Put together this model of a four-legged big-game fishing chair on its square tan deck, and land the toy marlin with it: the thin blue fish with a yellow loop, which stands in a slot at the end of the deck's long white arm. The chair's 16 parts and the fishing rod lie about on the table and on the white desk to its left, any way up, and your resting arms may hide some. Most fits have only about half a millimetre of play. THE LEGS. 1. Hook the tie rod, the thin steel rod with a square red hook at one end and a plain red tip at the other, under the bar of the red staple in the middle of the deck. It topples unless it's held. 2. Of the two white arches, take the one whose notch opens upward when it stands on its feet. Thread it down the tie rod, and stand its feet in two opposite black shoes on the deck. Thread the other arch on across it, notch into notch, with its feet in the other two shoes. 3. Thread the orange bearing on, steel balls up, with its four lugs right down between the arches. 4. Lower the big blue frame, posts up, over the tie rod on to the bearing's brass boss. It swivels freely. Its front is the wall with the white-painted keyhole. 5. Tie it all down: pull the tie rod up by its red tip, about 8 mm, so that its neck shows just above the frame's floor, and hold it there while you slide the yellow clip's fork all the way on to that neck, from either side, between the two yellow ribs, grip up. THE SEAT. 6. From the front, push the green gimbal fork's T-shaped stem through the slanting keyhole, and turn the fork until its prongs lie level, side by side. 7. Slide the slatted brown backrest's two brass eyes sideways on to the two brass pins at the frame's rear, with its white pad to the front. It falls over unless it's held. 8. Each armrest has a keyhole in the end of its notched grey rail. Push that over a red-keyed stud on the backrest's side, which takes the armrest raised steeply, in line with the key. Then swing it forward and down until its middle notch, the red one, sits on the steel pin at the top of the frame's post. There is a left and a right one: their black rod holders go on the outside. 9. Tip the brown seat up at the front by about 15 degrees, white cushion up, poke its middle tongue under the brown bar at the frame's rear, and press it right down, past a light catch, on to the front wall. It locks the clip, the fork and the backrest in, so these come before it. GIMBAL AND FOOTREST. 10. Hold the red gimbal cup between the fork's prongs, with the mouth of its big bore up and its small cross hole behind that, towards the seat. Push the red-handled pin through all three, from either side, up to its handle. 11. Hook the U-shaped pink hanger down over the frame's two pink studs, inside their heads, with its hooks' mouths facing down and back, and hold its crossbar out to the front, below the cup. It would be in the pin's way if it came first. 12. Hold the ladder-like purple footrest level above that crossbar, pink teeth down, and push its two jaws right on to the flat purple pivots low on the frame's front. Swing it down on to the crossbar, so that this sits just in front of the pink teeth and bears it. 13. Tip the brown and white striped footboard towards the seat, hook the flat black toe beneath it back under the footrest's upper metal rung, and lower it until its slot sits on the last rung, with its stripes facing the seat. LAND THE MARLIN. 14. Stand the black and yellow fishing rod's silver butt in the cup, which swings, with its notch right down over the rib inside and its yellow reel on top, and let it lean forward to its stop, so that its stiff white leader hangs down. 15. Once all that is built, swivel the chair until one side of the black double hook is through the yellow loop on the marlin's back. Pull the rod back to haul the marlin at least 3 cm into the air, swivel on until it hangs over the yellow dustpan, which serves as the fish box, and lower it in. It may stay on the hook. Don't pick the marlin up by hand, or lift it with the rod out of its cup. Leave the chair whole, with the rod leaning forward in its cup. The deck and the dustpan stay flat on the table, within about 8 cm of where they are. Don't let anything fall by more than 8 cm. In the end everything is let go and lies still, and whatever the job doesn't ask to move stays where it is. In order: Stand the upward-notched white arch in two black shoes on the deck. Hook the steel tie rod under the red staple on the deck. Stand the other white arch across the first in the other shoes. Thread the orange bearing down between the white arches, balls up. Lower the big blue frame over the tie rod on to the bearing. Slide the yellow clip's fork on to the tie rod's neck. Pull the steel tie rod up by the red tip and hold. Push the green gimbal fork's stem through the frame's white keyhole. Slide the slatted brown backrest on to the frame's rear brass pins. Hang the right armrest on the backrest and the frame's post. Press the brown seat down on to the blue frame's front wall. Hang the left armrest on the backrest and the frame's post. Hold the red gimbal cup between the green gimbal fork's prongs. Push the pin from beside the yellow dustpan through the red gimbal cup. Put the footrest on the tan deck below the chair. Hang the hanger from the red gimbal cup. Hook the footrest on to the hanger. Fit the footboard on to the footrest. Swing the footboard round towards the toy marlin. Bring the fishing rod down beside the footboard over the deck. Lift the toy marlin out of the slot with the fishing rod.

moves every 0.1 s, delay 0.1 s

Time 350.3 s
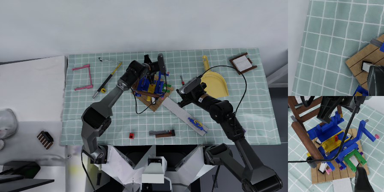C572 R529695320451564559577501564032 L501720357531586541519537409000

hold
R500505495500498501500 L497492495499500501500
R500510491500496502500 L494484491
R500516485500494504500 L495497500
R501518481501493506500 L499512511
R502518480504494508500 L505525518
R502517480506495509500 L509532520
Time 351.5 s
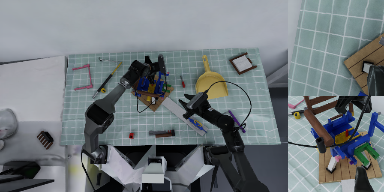C572 R532707312438547562572504569032 L501728359529588538519534408000

R513507496509506504500 L527498493503504499500
R508504496506504503500 L529498489503506499500
R502501496503501502500 L530498485502506499500
R499500496 L530499479502507498500
R498500495 L529499475501507498500
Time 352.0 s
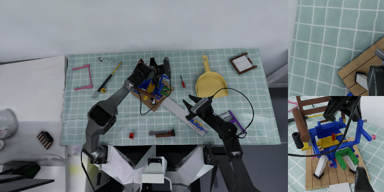C572 R537709312442539572578500563032 L509727354531587538513535407000

R497501495 L524500472501507499500
R496501494 L520499470501507499500
R496501495 L515499472501506499500
R496500496 L511500475501505499500
R498500498 L508501481501503499500
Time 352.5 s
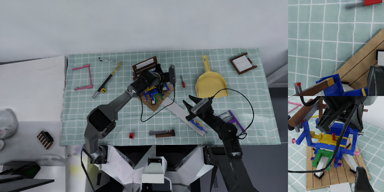C572 R537709311441538571577500564032 L514727344535587535506536407000

R499500499 L507502486
L507502491
L507502494
L506502501
L507502507
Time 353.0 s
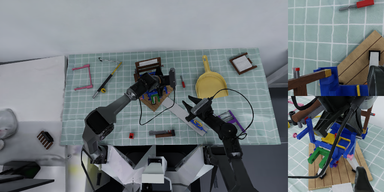C572 R536709311441538571577501564032 L514727342535586536506536407000

L504496504
L501492500
L498489498
L499488499
L499488499
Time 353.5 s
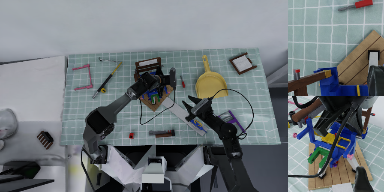C572 R536709311441538571577501564032 L514726342535587535505535407000

L500488499
L499487499
L499487499
L499487498
L500489499
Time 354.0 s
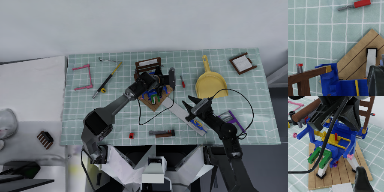C572 R536709311441538571577501564032 L513723341535587535504535407000

L500492500
L501494501
L502495502
L502496502
L502496502
L502496502
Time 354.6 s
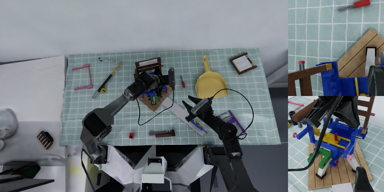C572 R537709311441538571577501564032 L513721340535587535505536407000

L501497501
hold
hold
hold
R496500499500497498500 L498491494500499499500
R492501499500494495500 L495483489500497498500
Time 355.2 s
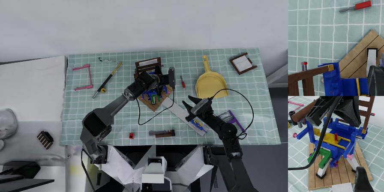C572 R537709311441538571577501564032 L513720340536586535505536407000

R489501498501491493500 L490474481500493496500
R487500498501489491500 L487472474499490495500
R487502498501490491500 L487477473499490496500
R485503498500488490468 L485479472499489496500
R485504498500487489468 L483479471498488495500
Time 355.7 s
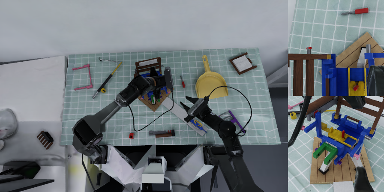C572 R532709310436543564568491573018 L508707333539583540519535408000

R487504500500488490482 L484481473498488494500
R486505498500487489500 L482481473498487493500
R484505497501485488500 L480482472498486492500
R486505498501487489500 L482486476499488493500
R485506498501487489500 L480486475499488492500
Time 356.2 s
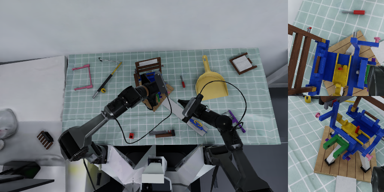C572 R527710309434552554552481583000 L501696322540579546539530413000

R485507498501485487500 L477486474498487491500
R488505499501488490500 L482491480498489492500
R488506500502488489500 L480491480498488491500
R485507499502486487500 L477491477498487489500
R483508500503483485500 L473490474498486487500
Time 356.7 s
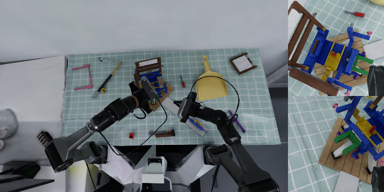C572 R523712308433560545536473589000 L494690314543575551555523420000

R484508502504483484500 L472490475498485485500
R484509502505483484500 L473493479498486485500
R484510502505483484500 L475495481497487485500
R483509503506483484500 L480497486498490487500
R483509504507483484500 L484498488499492489500
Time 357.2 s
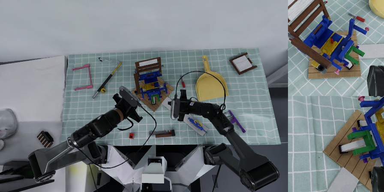C572 R516716309438572533506463593000 L482685304546568557574506433000

R482509505508483484500 L492501494500496494500
R481509507509483485500 L498502498500498497500
R480509508509483485500 L501503500
R479508508510484485500 L502503500
R478508509511484486500 L502503500
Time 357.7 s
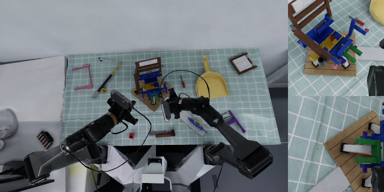C572 R509720311448582526472455585000 L478684302548565559578500437000

R476508509511484486500 L502503500
R474509510512484487500 L502503501
R472509511513484487500 L502501501
R469511511513484488500
R466511512514485490500
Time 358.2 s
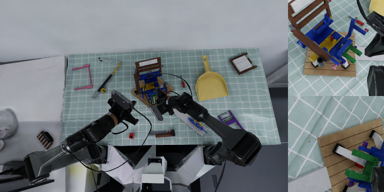C572 R499725313458587527444452568000 L479685302548565559578500437000

R466516513512488493500
R468520514510491495500
R472514513506495498500
R474506511504498500500
R476498509503499502500
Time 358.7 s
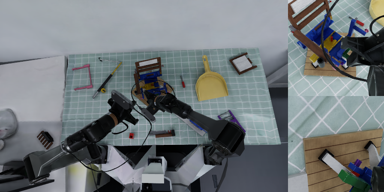C572 R489732317463588530432452556000 L479685302548565559578500437000

R477496509503499502500
R480497508502499501500
R482498508
R486498506
R489498504
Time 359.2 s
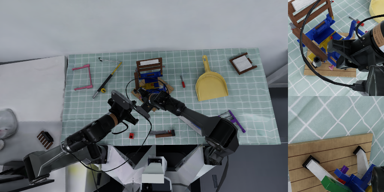C572 R484731320462587531432451555000 L479685302548565559578500437000

R491499503
R493499502
R498499499
R503499496
R505494494
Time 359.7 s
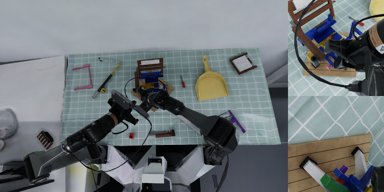C572 R484732320463588530432452556000 L479685302548565559578500437000

R505487495
R503483496502499502500
R502487497
R502490497
R502492496
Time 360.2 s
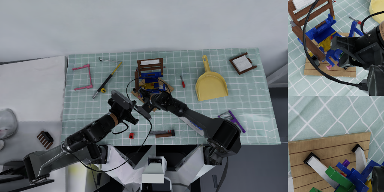C572 R486728319462587531432451555000 L479685302548565559578500437000

R502490496
R502490495
R502489495
R501491496
R500494497
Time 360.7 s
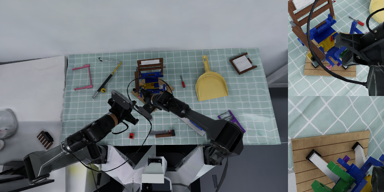C572 R487725317462587531432451555000 L479685302548565559578500437000

R499496498
R498496499
R498497499
R498497499
R498497499
R499497500
R499498499
hold
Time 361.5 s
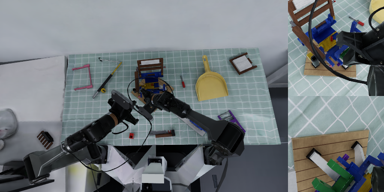C572 R487725317461587531432451554000 L479685302548565559578500437000

hold
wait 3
R504489498501501501500
R509479496502502501500
R518473502501509503540
R525473510500516504540
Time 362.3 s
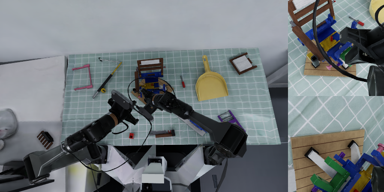C572 R488720316460586533434448554005 L479685302548565559578500437000

R527481519498521505540
R528488525497524505540
R527494528497525505540
R527495529497526505540
R527496530497526505524
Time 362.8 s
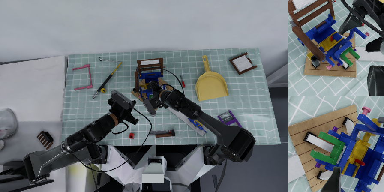C572 R499714324465584542457446573090 L479685302548565559578500437000

R527497530497526505509
R527498530497525506500
R527499529497525506500
R527501529497525506500
R527502529497526505500
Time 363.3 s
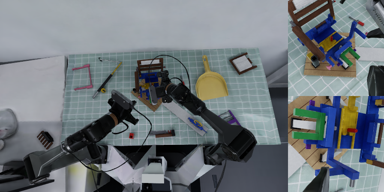C572 R508712333473583549485447583099 L479685302548565559578500437000

R528505529497526505500
R529506528497526505500
R530506528497525506500
R530506527498525506500
R531506527498525506500
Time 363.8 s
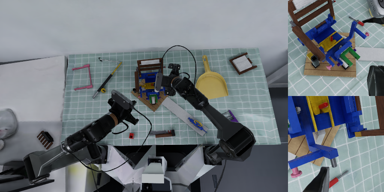C572 R520713343485583554522450584099 L479685302548565559578500437000

R531506526499525506500
R532506526499525506500
R533506525499525506500
R534506524499525506500
R535506523500526506500
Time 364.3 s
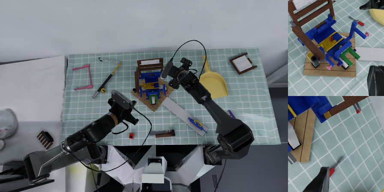C572 R530714351494582556550453573099 L479685302548565559578500437000

R533506521500524505500
R530506518500521504500
R526505515500518503500
R518505511500512502500
R516504510500510502500
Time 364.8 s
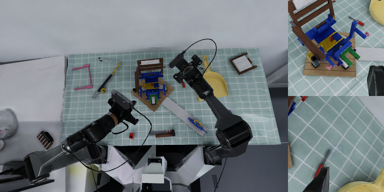C572 R542715357505582557573458554099 L479685302548565559578500437000

R515504509500509501500
R515504509501509501500
R514504509501508501500
R514505508500508501500
R513505508500507501500
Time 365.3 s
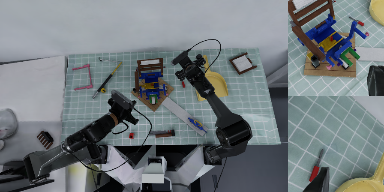C572 R545715358508582557578459547099 L479685302548565559578500437000

R513505509500507501500
R510504508500506500500
R508503507500504500500
R506503505
R505503504
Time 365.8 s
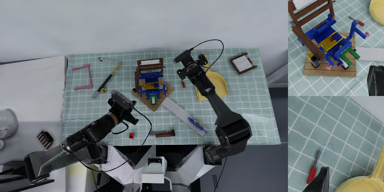C572 R548716359510582557582460542099 L479685302548565559578500437000

R505503504
R505503504
R504503503
R503501502
hold
hold
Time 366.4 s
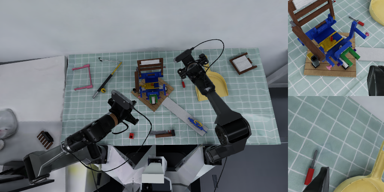C572 R549717360511582557582460541099 L479685302548565559578500437000

hold
R511502504501507502500
R523503509502515504500
R531504512503521506500
R534504513504523506500
R535504512504523507500
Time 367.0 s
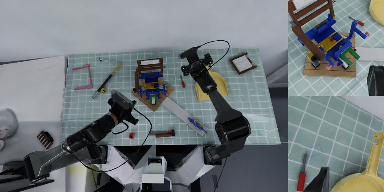C572 R556718363517581556589463526099 L479685302548565559578500437000

R535504511504523507500
R535504510505523507500
R535504509505523506500
R536504508505523506500
R537504507506523506500
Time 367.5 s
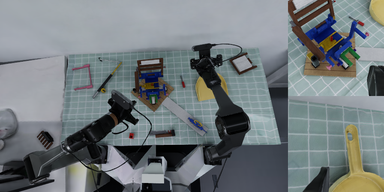C572 R572720368530579553595471490099 L479685302548565559578500437000

R537505506506523506500
R537505506506523506500
R537506505507523506500
R538506504507523505500
R539507502507523505500
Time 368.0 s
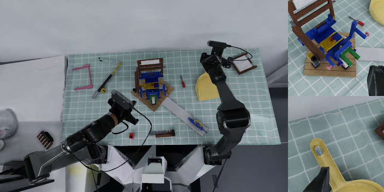C572 R588722370541577549588481457099 L479685302548565559578500437000

R539507502507522505500
R539508501507523505500
R539509501508523504500
R540512499508523504500
R541513499508523504500
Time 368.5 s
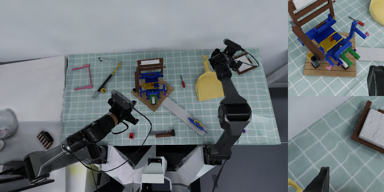C572 R604726371551575542570492429099 L479685302548565559578500437000

R540517498507522503500
R539520499507521503500
R529516498505515502500
R523521499503512501500
R519523501502508501500
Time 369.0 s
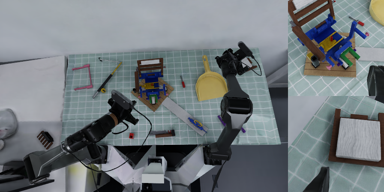C572 R617734370558574534550500414099 L479685302548565559578500437000

R517525502501507501500
R514522502501506501500
R509513503501503500500
R505510504
R503509504
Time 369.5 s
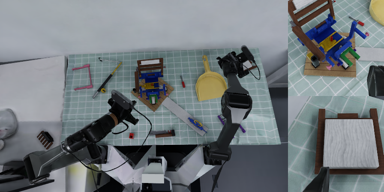C572 R623743369561574528541501409099 L479685302548565559578500437000

R503510503
R502510503
R502510502
R502510501499500501500
R501510500
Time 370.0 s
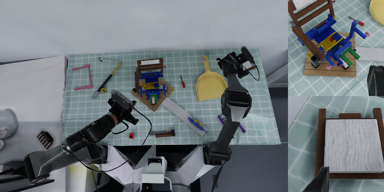C572 R625746370561574529541501409099 L479685302548565559578500437000

R501509500
R500505501
R499502501
hold
hold
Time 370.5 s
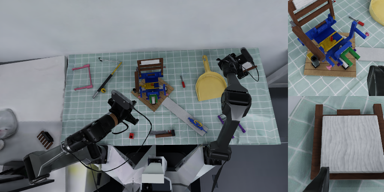C572 R625749370561575527541500409099 L479685302548565559578500437000

hold
hold
hold
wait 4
R502505508
R503508515500499499500
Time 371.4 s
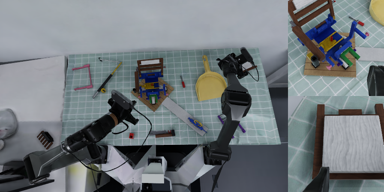C572 R625749371560575528541501409099 L479685302548565559578500437000

R503510517
R505511513
R506510509
R507509507
R507509505
